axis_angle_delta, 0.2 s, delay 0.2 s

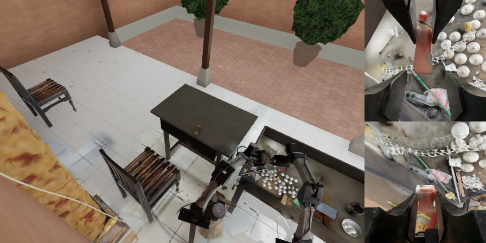R 518 -149 120, 36 20 -91, -91 -13 -39, 26. L 501 -79 126, 30 -88 -37, -91 -14 -39, 57. Camera -433 259 1379, 66 21 -72, 30 -95 0

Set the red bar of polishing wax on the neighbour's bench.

right position: 0.0 0.0 0.0; gripper: 0.0
left position: 0.5 -1.7 0.3; rotation: -0.70 -0.65 -0.30 2.4; gripper: 5.6
